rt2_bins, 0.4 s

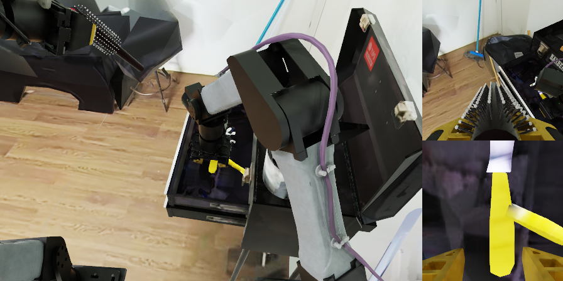R 342 -19 -50, 7 0 -100, -12 -99 -1, 43. L 349 197 329, 76 -40 -51, -51 -85 -9, 13. Camera -81 -46 571, 62 4 -78, 6 -100 0

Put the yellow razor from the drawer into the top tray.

0 128 127 128 128 128 128 135 128 128 128 128 128 128 255
